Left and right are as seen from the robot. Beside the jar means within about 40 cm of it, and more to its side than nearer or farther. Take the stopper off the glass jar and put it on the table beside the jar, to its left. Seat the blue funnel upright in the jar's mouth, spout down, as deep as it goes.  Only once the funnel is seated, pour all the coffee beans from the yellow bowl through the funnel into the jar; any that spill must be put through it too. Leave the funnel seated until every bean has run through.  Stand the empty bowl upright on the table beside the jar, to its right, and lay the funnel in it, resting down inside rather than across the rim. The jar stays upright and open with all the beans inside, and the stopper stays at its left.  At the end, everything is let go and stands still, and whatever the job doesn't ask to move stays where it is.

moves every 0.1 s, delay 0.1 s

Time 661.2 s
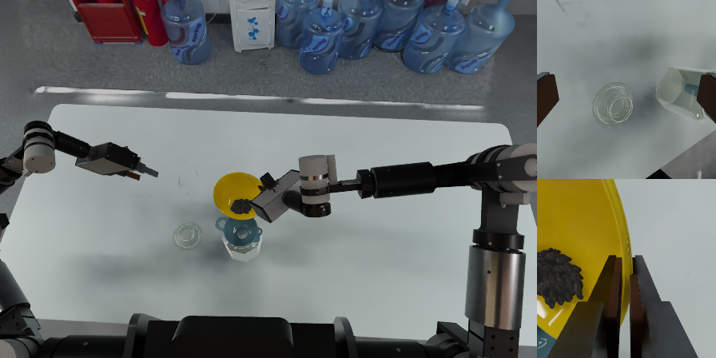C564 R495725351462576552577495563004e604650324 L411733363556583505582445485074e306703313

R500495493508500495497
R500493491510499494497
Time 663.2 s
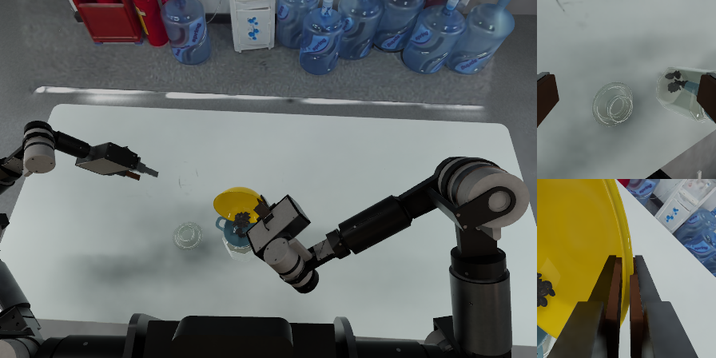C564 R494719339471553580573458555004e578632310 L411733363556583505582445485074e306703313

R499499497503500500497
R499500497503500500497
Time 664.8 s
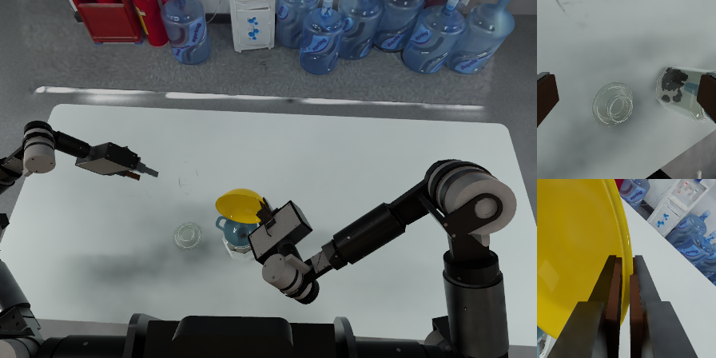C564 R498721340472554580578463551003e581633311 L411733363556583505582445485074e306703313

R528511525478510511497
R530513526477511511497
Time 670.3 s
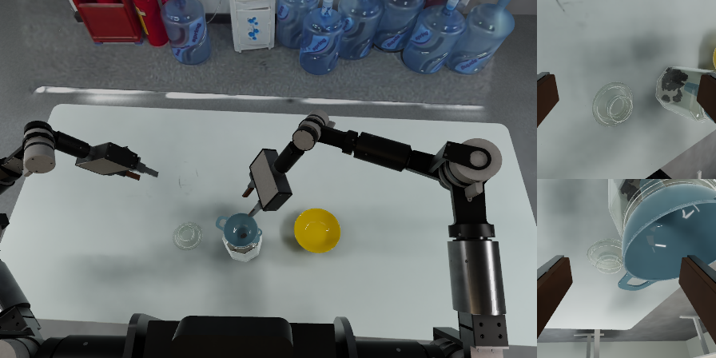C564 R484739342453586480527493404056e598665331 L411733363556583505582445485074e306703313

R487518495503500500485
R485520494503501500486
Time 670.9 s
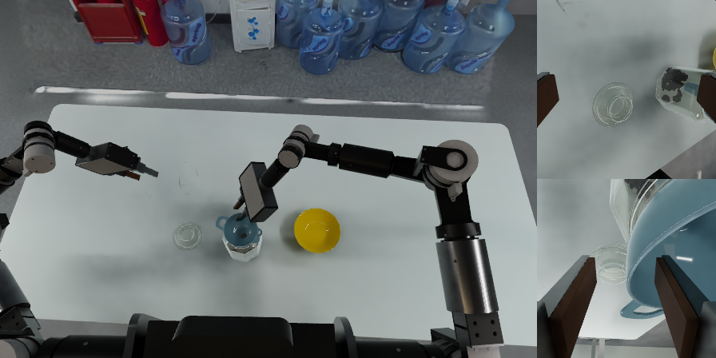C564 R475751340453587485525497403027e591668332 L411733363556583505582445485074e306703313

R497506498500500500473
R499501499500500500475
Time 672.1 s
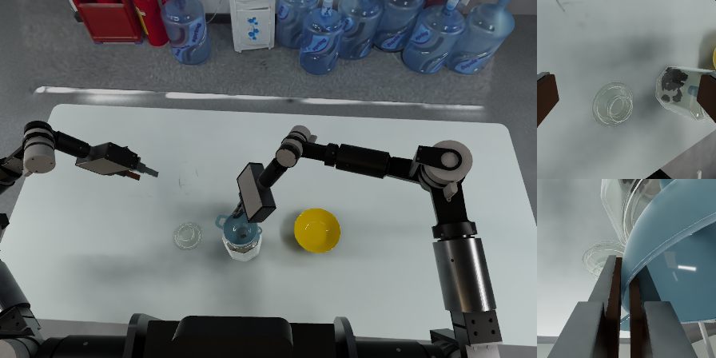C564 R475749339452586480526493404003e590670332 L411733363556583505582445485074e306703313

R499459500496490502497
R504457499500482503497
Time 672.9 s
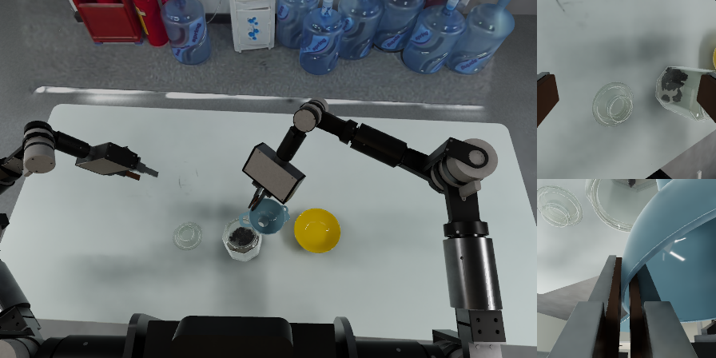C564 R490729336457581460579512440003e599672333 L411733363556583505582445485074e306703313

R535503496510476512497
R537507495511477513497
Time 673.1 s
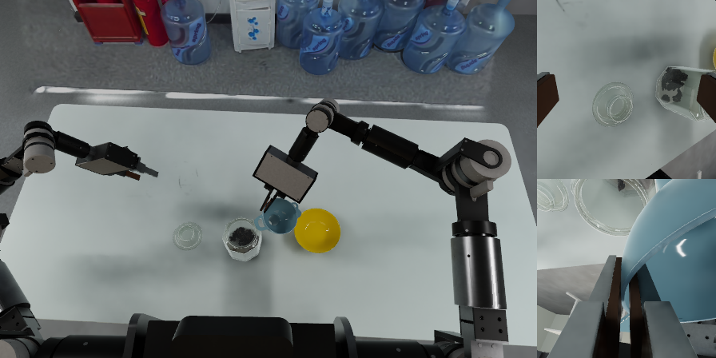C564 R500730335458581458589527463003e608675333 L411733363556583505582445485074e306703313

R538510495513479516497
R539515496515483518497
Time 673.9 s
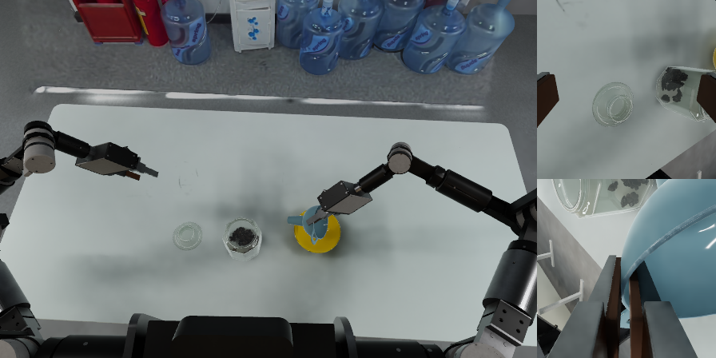C564 R532746330426562474556578527004e661706311 L411733363556583505582445485074e306703313

R523525497511498526497
R516522497508499524497
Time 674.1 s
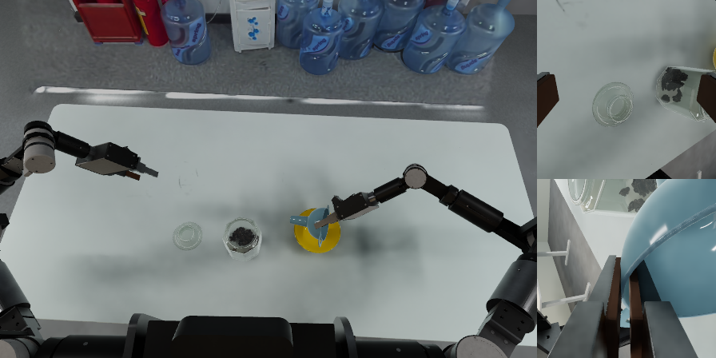C564 R535750330418552477543584534004e667715303 L411733363556583505582445485074e306703313

R510519498505500521497
R506513499503500515497
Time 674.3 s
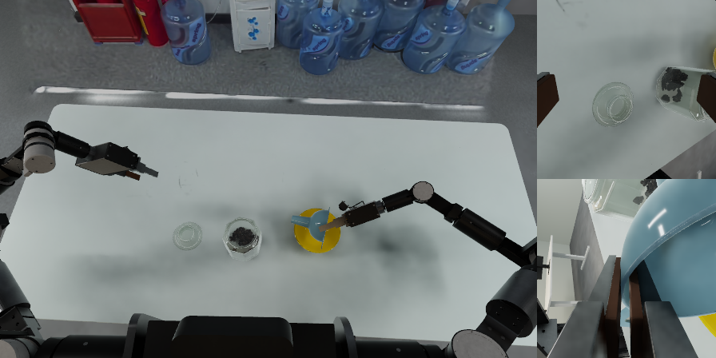C564 R538754329410537479527588540004e672725294 L411733363556583505582445485074e306703313

R503509499501500509497
R501504500501500504497
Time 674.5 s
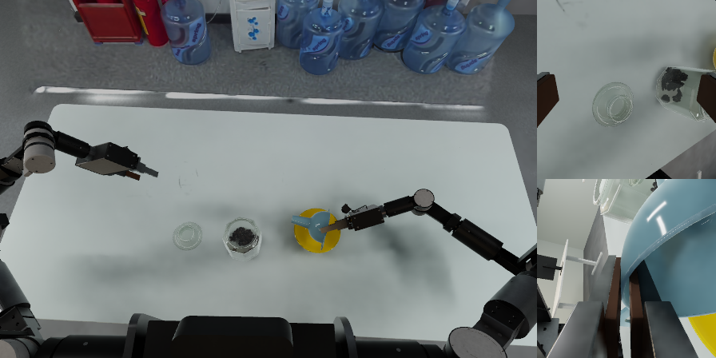C564 R539757329406527480517589542004e673732289 L411733363556583505582445485074e306703313

hold
hold
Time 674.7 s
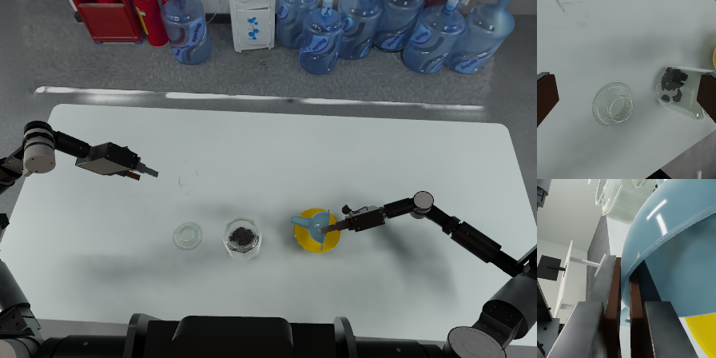C564 R539757329406527480516589542004e673733289 L411733363556583505582445485074e306703313

hold
R500507500
R500515500
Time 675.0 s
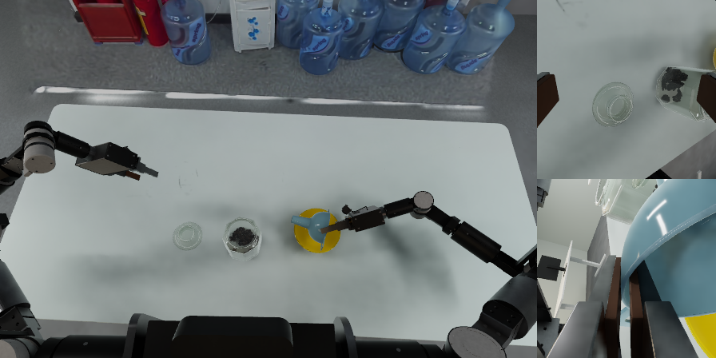C564 R539758329406527480516589542004e673733289 L411733363556583505582445485074e306703313

R500516499
R500513499
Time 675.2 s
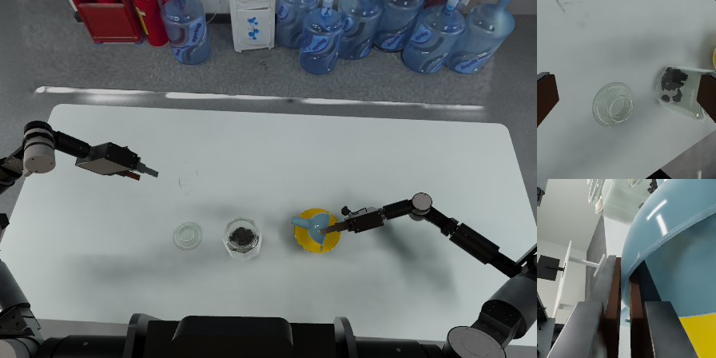C564 R539761329406527480516589543004e672735288 L411733363556583505582445485074e306703313

R500511500
R500510500
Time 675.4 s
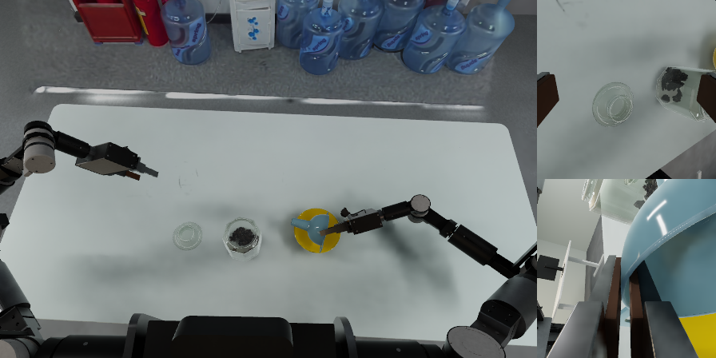C564 R539764329406527480516589542004e672736288 L411733363556583505582445485074e306703313

R500505499
hold
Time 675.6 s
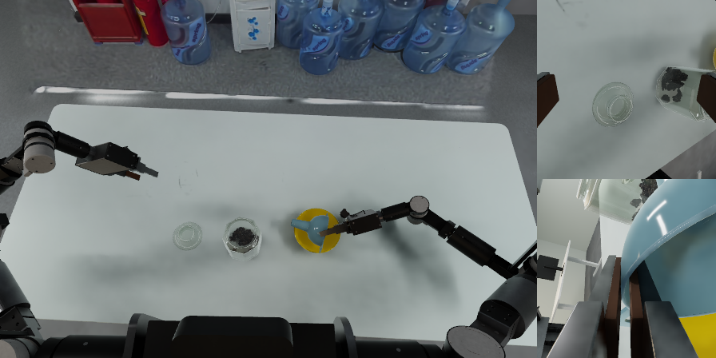C564 R539766329406527480516589542004e671737288 L411733363556583505582445485074e306703313

R500500500500500501525
R500500500500500501525
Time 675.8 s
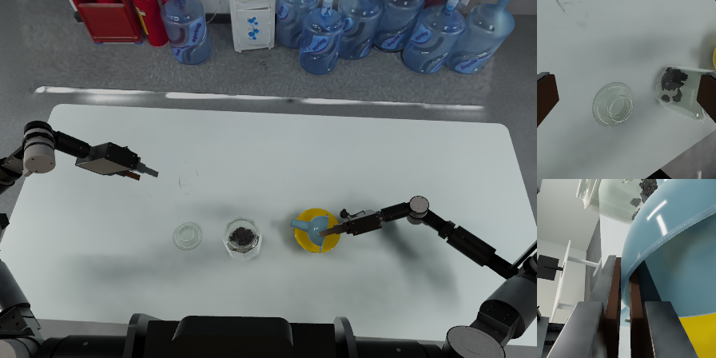C564 R539766329406527480516589542011e671737288 L411733363556583505582445485074e306703313

R500500500500500500509
hold
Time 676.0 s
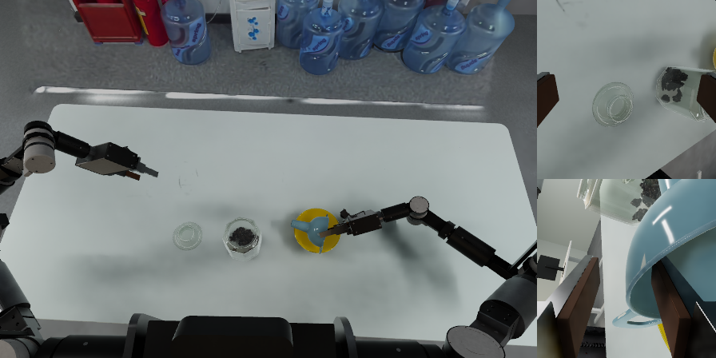C564 R539766329406526480516589542028e671737287 L411733363556583505582445485074e306703313

hold
hold
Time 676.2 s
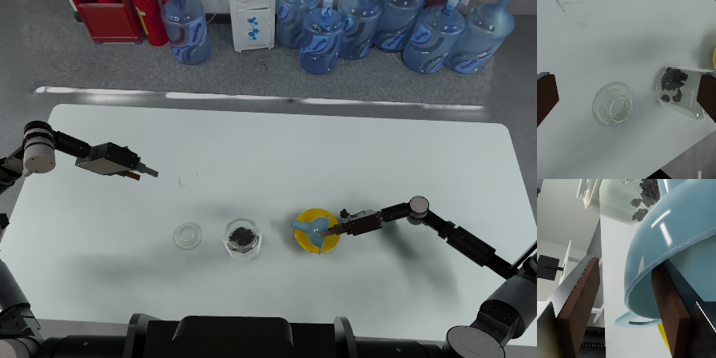C564 R539766329406526480516589543028e671737287 L411733363556583505582445485074e306703313

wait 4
R508498502
R517495504
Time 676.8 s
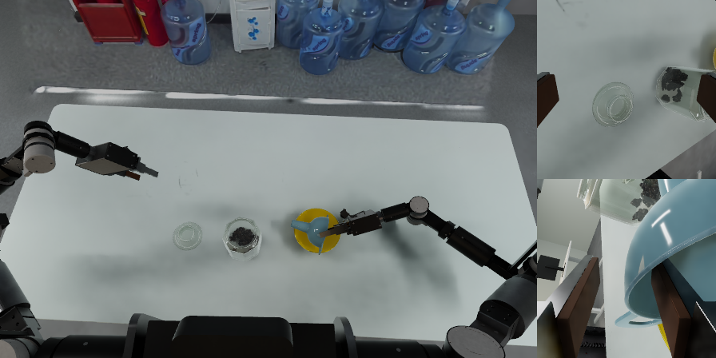C564 R541765329406526479515589542028e672736287 L411733363556583505582445485074e306703313

R522490506
R525485507
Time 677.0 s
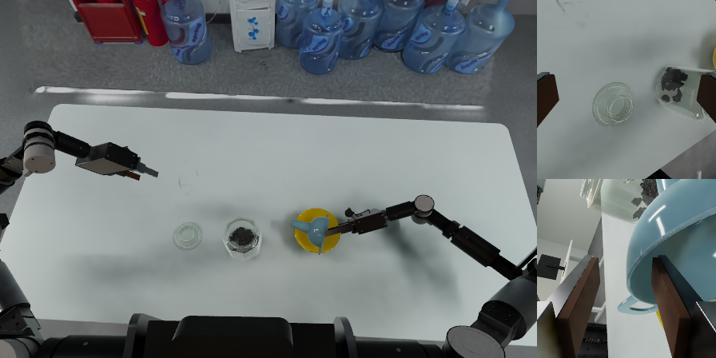C564 R546763330406526479515589542028e674734285 L411733363556583505582445485074e306703313

R522473506
R518463505
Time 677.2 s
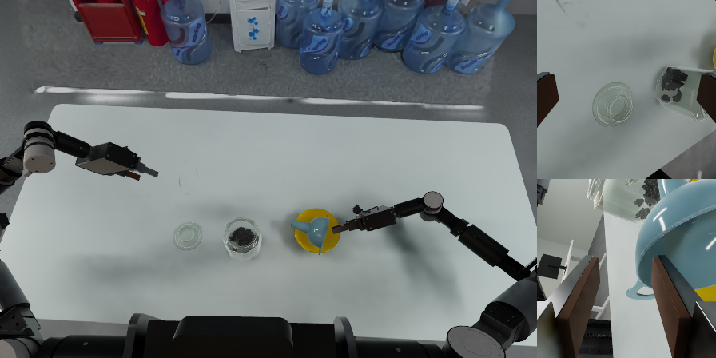C564 R550759331406526479515589542028e676732284 L411733363556583505582445485074e306703313

R515464504
R512467504
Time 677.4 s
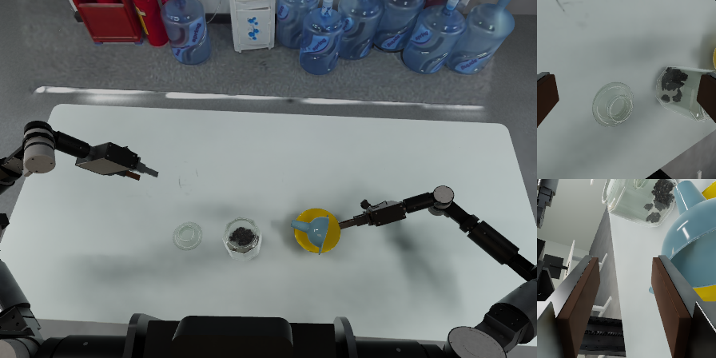C564 R553751331406526479515589542028e678727283 L411733363556583505582445485074e306703313

R507477503
R504486501
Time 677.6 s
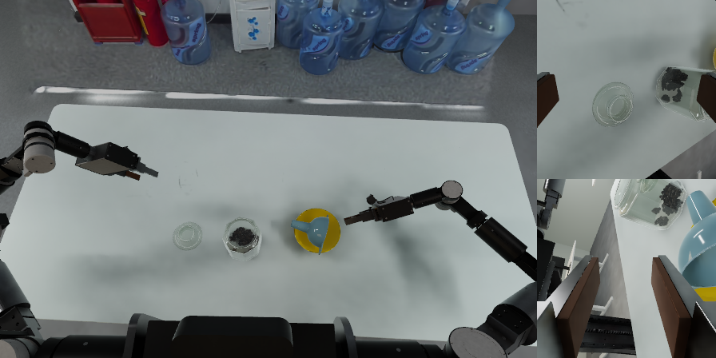C564 R555745332406526480516589542028e680724283 L411733363556583505582445485074e306703313

R502493500
hold
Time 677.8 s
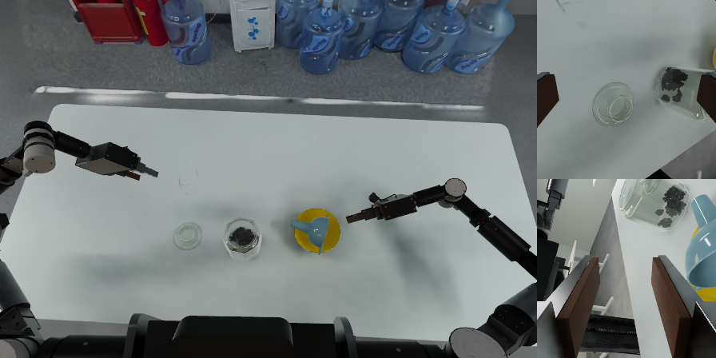C564 R556742332406526480516589543028e680723283 L411733363556583505582445485074e306703313

hold
hold
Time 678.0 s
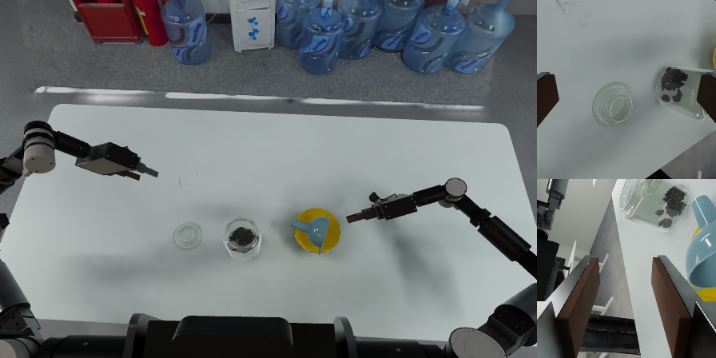C564 R556742332406526480516589543028e680722283 L411733363556583505582445485074e306703313

hold
hold
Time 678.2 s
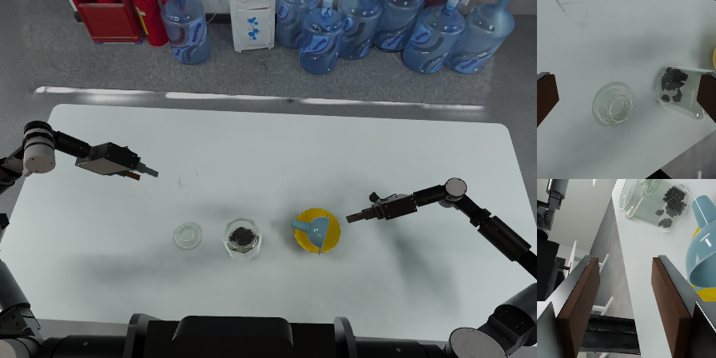C564 R556742332406526480516589542028e680722283 L411733363556583505582445485074e306703313

hold
hold
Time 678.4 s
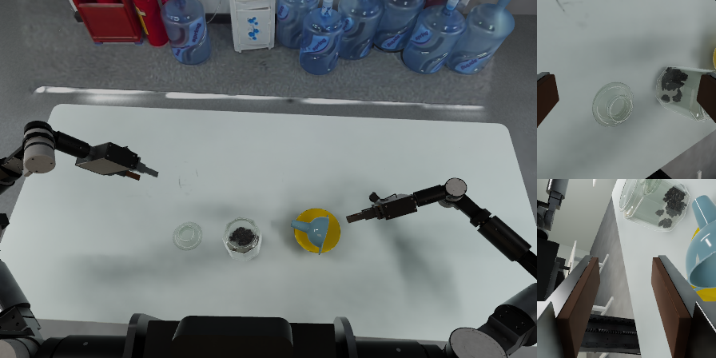C564 R556742332406526480516589542028e680722283 L411733363556583505582445485074e306703313

hold
hold
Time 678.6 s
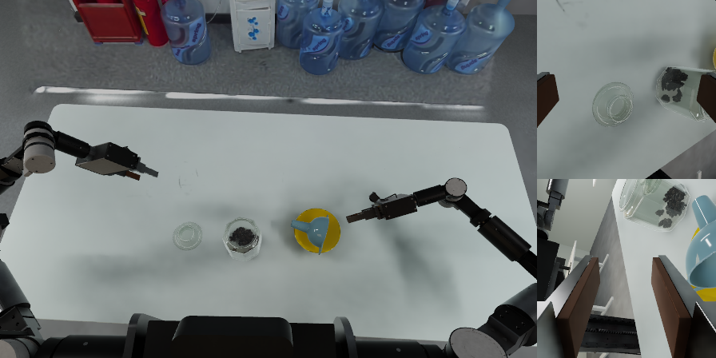C564 R556742332406526480516589542028e680722283 L411733363556583505582445485074e306703313

hold
hold
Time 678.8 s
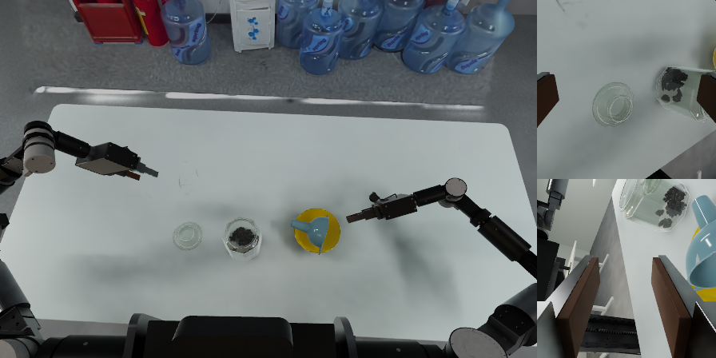C564 R556742332406526480516589542028e680722283 L411733363556583505582445485074e306703313

hold
hold
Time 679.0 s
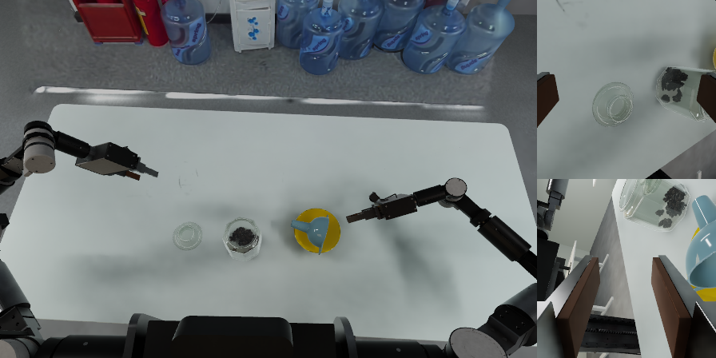C564 R556742332406526480516589542028e680722283 L411733363556583505582445485074e306703313

done
